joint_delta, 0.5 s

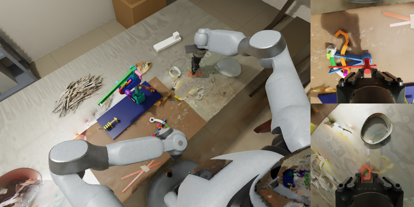R joints 17 50 -95 44 40 -24 -57, 565 -464 43, -1 -1 -100, 87 -50 0, 25. L joints -5 -70 85 -118 49 26 82, 331 10 73, 40 2 -92, -4 100 1, 17. Camera 138 129 960, 36 -24 -90, -55 -83 0

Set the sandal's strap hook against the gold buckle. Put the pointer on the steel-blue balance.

R500500500500500500500475 L486494511507481510486483
